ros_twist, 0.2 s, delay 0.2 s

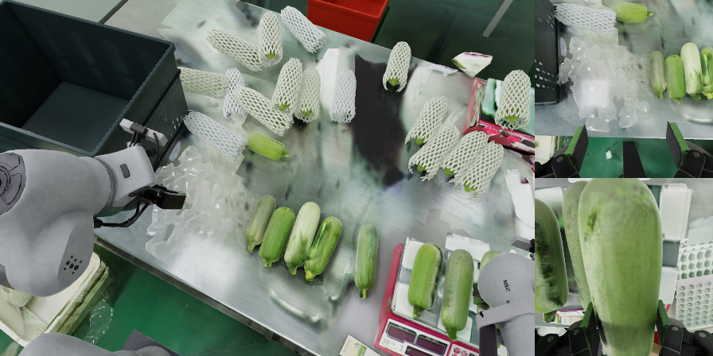R 481 -421 217, 1 -2 -100, 6 -100 2, 66. L 351 319 408, 48 -2 -88, 3 -100 4, 88. Camera 160 -5 1032, 43 20 -88, 42 -91 0

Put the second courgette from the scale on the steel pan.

right_twist: {linear: {x: 0.005, y: -0.007, z: -0.059}, angular: {x: 0.00, y: 0.00, z: 0.00}}
right_gripper: {position: 0.026}
left_twist: {linear: {x: 0.000, y: 0.000, z: 0.000}, angular: {x: 0.00, y: 0.00, z: 0.00}}
left_gripper: {position: 0.088}
